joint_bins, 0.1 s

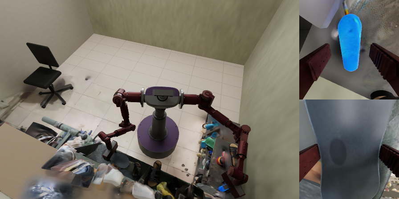R joints 143 -97 -60 -111 -20 122 74, 485 -438 18, 10 -3 -99, -92 37 -10, 89. L joints -33 48 2 -66 -93 92 44, 716 507 170, 0 0 -100, -93 -37 0, 59. Base. Camera 963 -59 1516, -62 -3 -79, -6 100 0

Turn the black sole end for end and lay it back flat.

128 128 128 128 128 128 128 193 129 128 128 128 128 127 128 162 128 128 128
